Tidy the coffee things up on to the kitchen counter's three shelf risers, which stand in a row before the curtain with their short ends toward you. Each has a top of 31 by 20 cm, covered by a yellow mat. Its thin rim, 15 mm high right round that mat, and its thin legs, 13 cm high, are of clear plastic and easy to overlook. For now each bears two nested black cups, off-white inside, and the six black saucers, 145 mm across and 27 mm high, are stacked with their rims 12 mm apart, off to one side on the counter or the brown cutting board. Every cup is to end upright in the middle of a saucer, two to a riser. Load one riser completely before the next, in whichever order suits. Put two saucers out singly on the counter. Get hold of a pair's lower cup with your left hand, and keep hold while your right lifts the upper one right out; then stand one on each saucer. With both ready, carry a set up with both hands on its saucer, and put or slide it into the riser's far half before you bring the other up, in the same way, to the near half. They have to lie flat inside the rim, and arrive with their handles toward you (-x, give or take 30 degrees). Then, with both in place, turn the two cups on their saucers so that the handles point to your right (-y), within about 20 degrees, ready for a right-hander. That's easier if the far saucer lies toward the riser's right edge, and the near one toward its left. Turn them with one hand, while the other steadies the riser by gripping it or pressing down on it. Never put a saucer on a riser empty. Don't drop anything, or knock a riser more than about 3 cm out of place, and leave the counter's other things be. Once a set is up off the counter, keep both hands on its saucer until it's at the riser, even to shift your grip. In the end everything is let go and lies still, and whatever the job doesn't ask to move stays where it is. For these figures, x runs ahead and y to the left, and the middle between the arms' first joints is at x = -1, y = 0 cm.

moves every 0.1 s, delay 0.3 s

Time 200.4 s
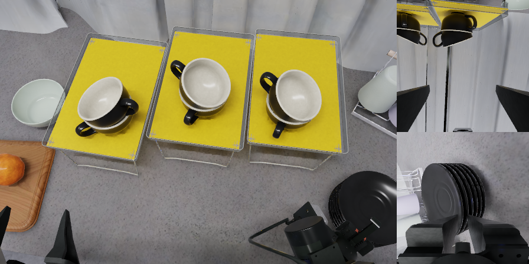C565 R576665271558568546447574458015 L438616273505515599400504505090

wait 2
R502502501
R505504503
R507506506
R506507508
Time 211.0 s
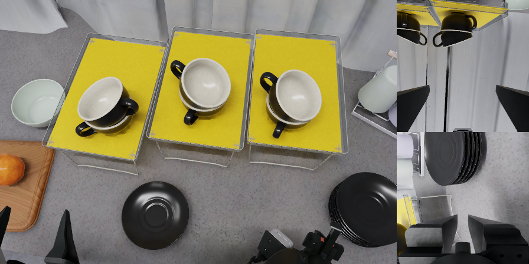C565 R559659268536569563467572439015 L438616273505515599400504505090

R523513510504513499500
R514510513505505499500
R509505514505501500500
R504500510504500500500
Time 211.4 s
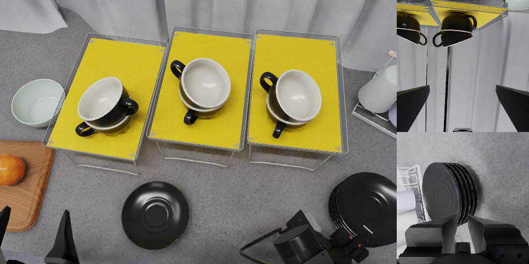C565 R573665268557569545449572454015 L438616273505515599400504505090

R501498506
R500497504
R500497503
R500497503
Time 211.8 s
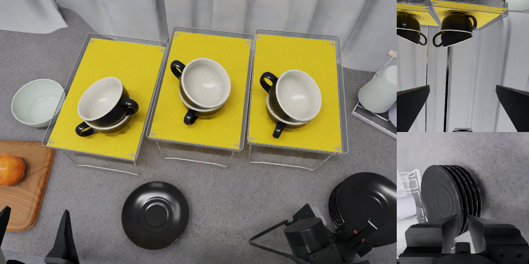C565 R576668270558568545447573457015 L438616273505515599400504505090

R501497503
R501497502
R501497502
R501498501
hold
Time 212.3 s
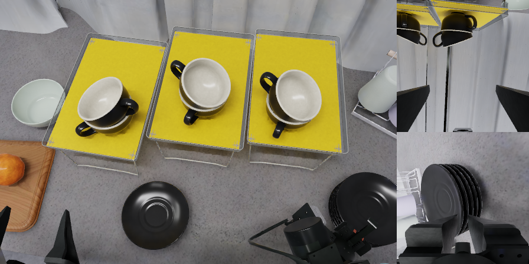C565 R576668271558568545447573457015 L438616273505515599400504505090

hold
hold
R502502502
R504504504
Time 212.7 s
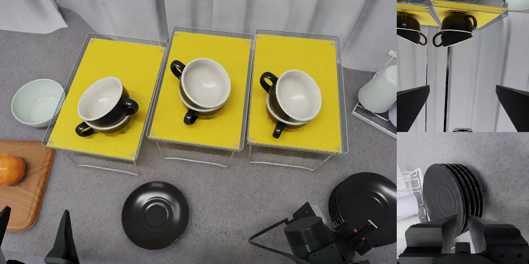C565 R576667271558567546447574458015 L438616273505515599400504505090

R506506506
R507508507
R507509508
R506509508
R503506506
